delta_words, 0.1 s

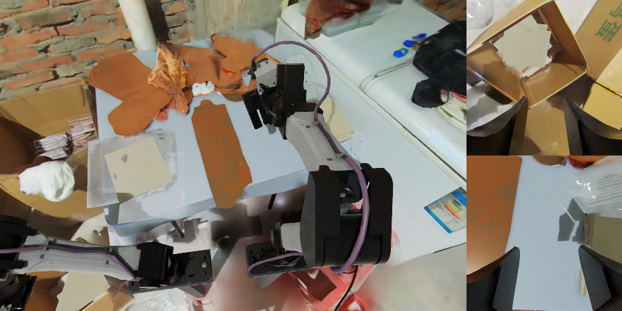R 87 550 507, -28 57 77, 88 -16 44, 69. L -622 836 53, -21 89 -40, -95 -28 -14, 42. Camera 717, 0 84 54, 100 0 0

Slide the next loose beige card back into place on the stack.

done
